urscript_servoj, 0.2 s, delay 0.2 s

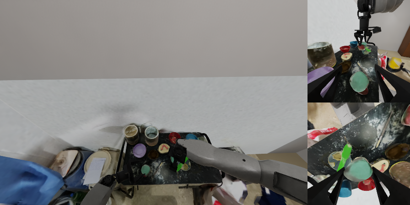R joints -38 -43 78 104 43 2 76, 406 -100 124, -1 -1 -100, 43 90 -1, 71. L joints -22 32 -15 -91 24 -27 53, 349 138 132, 36 -93 -3, -93 -37 1, 84. Torso joints -88. Base. Camera 157 59 897, 74 0 -67, 0 -100 0
servoj([-0.6711, -0.7503, 1.3672, 1.8205, 0.7502, 0.0322, 1.3349]) # right
rq_move(53) # right
servoj([-0.3780, 0.5567, -0.2591, -1.5851, 0.4168, -0.4659, 0.9253]) # left
rq_move(17) # left
set_torso([-0.088])
set_base([0.000, 0.000, 0.0000])

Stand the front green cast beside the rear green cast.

servoj([-0.6761, -0.6618, 1.4043, 1.8176, 0.8070, 0.1336, 1.3625]) # right
rq_move(170) # right
servoj([-0.2748, 0.5815, -0.3048, -1.5099, 0.4673, -0.4676, 1.0778]) # left
rq_move(1) # left
set_base([0.000, 0.000, -0.0004])
